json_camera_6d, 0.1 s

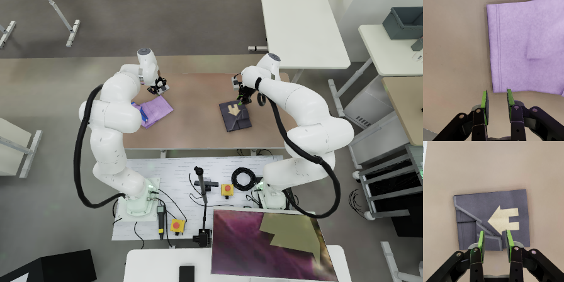R 170 -243 1205, -37 43 82, -18 -90 39, 37. L -348 -325 1338, 0 41 91, -74 61 -27, 31. Camera 1150, 0 -41 -91
{"right": {"position": [0.170, -0.243, 1.205], "rotation": [-0.912, 0.007, -0.409, -0.183, -0.901, 0.394], "gripper": 0.037}, "left": {"position": [-0.348, -0.325, 1.338], "rotation": [0.671, 0.676, -0.305, -0.742, 0.612, -0.274], "gripper": 0.031}}

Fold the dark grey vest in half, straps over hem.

{"right": {"position": [0.181, -0.233, 1.236], "rotation": [-0.923, 0.039, -0.383, -0.201, -0.898, 0.392], "gripper": 0.037}, "left": {"position": [-0.348, -0.325, 1.338], "rotation": [0.672, 0.675, -0.304, -0.741, 0.614, -0.273], "gripper": 0.031}}
